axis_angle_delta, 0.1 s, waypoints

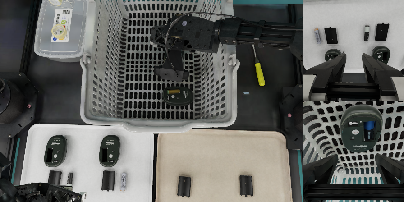R 207 -55 58, 29 -6 -96, 13 99 -2, 61. L -239 207 170, -1 0 -100, 4 100 -1, 25. Camera -163 -14 797, 24 4 -97, 5 -100 -3

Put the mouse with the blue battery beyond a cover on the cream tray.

right position: -0.2 -0.2 0.6; rotation: 0.56 -0.82 0.12 0.5
left position: 0.0 0.0 0.0; rotation: 0.14 0.96 0.26 0.2; gripper: 2.6
